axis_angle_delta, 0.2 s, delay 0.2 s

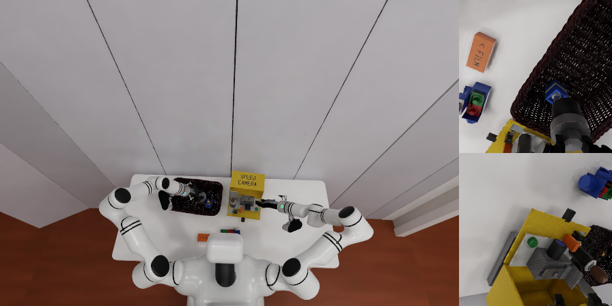R 376 -164 193, 39 60 -69, -42 79 45, 34. L 401 150 190, 21 -43 -88, 90 44 1, 27. Camera -96 -8 1435, 52 1 -85, 4 -100 1

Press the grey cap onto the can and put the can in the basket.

right position: 0.0 0.1 0.0; rotation: 0.48 0.02 0.88 0.2; gripper: 3.5
left position: 3.9 7.8 -3.5; rotation: -0.14 -0.07 0.99 11.5; gripper: 0.0
